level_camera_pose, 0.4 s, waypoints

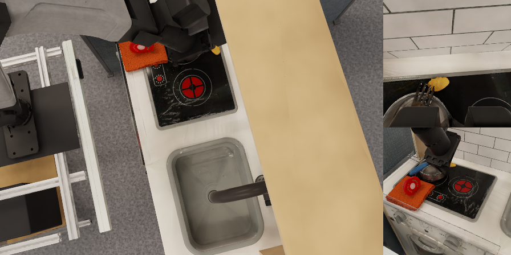R -2 769 298, 54 84 8, 16 0 -99, 5. Camera 793, 0 99 17, 100 0 0
R499692324554584508516500401005

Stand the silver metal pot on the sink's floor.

R500686324554583508516499401000
